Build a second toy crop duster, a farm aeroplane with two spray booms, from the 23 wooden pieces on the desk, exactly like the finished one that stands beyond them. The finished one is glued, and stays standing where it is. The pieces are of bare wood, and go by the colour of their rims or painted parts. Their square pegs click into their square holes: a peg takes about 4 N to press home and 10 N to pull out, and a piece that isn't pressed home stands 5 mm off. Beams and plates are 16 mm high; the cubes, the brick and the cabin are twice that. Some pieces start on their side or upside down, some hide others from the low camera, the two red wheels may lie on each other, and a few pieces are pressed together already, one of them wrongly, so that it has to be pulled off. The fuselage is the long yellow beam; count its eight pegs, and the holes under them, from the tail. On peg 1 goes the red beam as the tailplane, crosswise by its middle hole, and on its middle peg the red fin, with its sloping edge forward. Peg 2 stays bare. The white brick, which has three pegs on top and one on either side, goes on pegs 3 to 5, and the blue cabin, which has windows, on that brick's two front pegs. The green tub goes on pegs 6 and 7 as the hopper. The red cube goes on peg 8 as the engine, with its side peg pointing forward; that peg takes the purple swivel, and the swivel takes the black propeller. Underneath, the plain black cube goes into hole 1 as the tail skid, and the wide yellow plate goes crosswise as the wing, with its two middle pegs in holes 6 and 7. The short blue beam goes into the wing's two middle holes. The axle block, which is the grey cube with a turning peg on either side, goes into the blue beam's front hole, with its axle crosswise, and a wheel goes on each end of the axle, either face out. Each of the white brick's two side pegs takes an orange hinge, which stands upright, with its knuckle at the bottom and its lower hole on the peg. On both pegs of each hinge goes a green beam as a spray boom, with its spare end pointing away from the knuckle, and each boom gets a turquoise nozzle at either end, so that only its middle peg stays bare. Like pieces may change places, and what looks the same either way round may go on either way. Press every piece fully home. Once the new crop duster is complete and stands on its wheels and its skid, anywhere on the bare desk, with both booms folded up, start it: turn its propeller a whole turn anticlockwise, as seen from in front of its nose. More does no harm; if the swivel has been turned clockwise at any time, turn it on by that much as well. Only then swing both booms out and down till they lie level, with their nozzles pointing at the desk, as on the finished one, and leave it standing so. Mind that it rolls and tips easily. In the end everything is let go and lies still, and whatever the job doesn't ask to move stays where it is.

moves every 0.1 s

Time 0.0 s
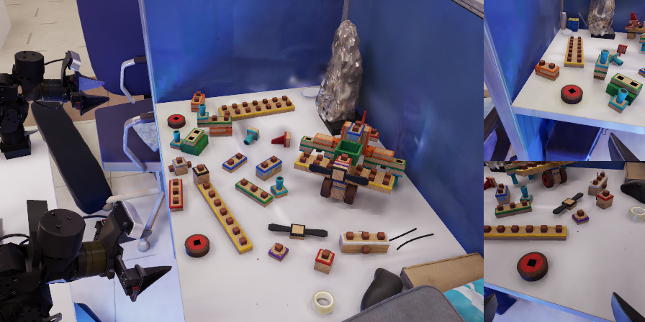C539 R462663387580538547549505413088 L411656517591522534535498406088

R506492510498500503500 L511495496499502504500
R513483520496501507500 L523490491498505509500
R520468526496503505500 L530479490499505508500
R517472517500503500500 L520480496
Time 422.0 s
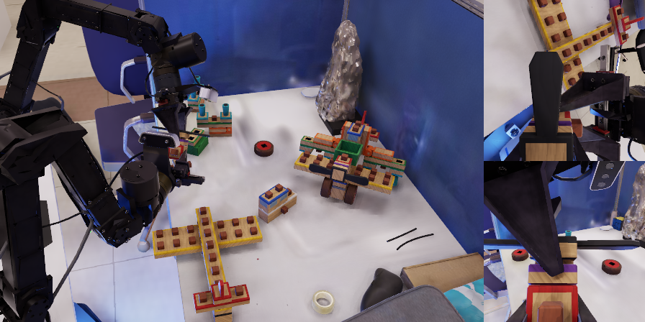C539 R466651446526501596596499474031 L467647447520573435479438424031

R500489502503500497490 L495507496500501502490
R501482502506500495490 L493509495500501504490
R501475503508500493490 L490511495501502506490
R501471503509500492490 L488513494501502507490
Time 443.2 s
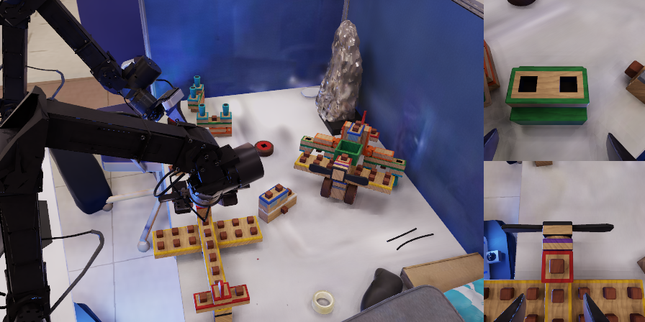C539 R480662418488580559598500520045 L460682500571563468459500409085

L513506497
L511505496
L510504496
L509503497
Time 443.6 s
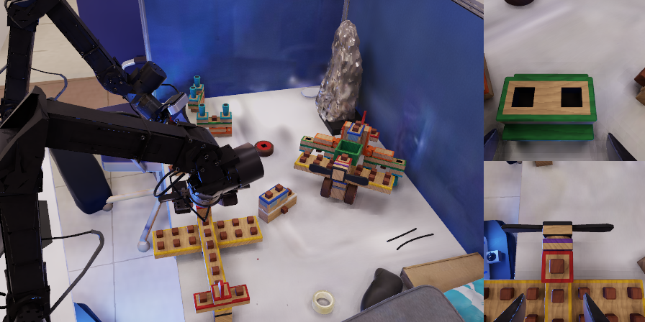C539 R480662418488580559598500520045 L464685499572562468459500409085

L508503498
L508503498
L508503497
L506501497
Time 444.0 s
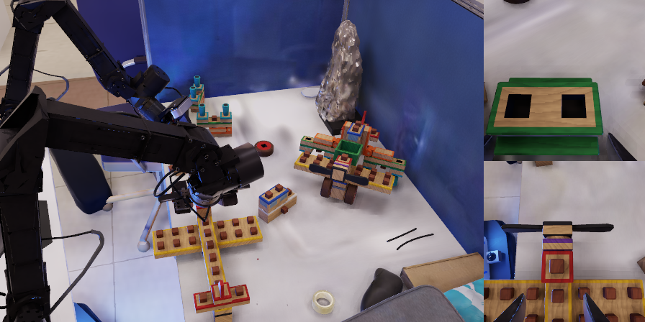C539 R480662418488580559598500520045 L466687498572562468459500409085

L504499498500500499492
L503498499500499499492
L503498500500499499495
L502498500
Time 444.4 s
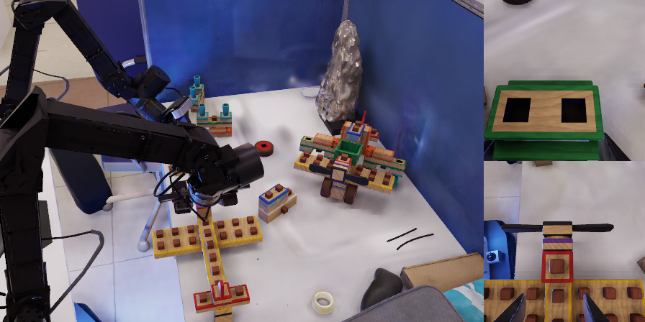C539 R480662418488580559598500520045 L466687498572562469459501409078

L502498500
L502499499
L501499499499500499460
L501499500499500499460
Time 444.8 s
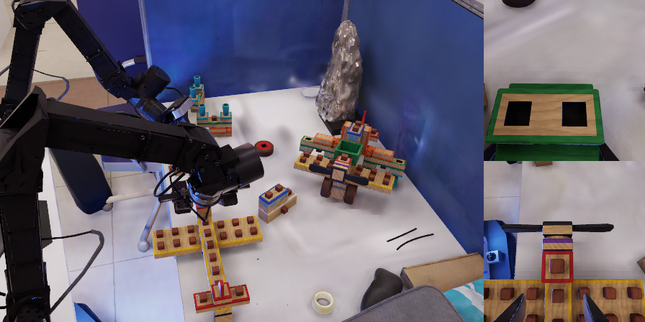C539 R480662418488580559598500520045 L467687498573561469460501408064

L500500500500500500460
L499500500500500500460
L499500500500500500460
L500500500500501500460
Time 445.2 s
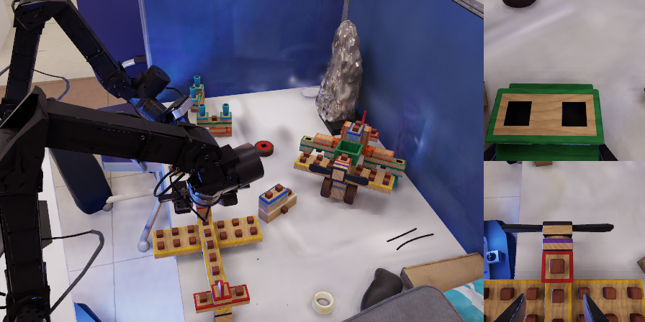C539 R480662418488580559598500520045 L467687498573561469460501408063

hold
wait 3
R499496506508501500500 L500485499
R498493512515503500500 L500470500
R499492510513502499500 L500473500
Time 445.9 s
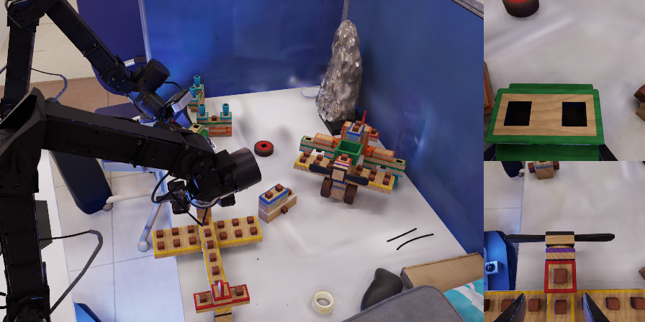C539 R479662420489574566598498519045 L467681498573561468460501409063

R501491511513502498508 L501473497498499500490
R501491511514503499508 L498471493495499502490
R501491511514503499505 L501466493494499501490
R502490511514503499505 L502464491492499501490
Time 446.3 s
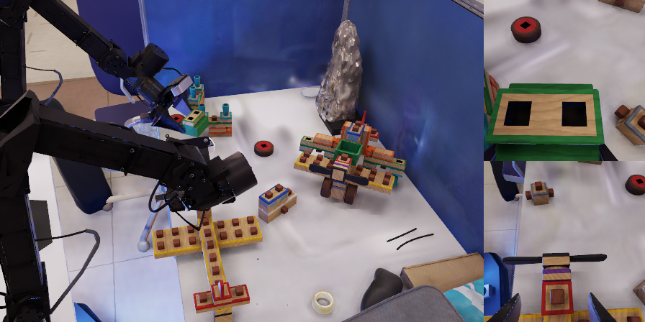C539 R479659423491563577599495515053 L468670497573560466460496408063

R501490511514503499505 L500466488490499503490
R501490511514503499500 L500462485488499503490
R502491508510502498500 L500473490491499501490
R501490510513502498500 L500475486488498502490
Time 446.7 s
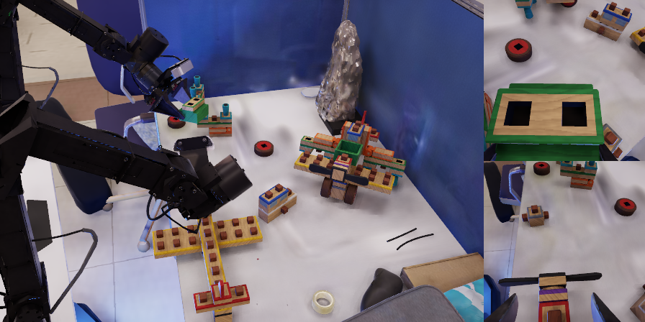C539 R478657427494551586599493511057 L468659493572557460462484409063

R500489512516503499500 L501472481484498504490
R500489510514503499500 L502473483486499502490
R501486512516503498508 L503478482484498502490
R500485514519503498508 L503483480481497504490
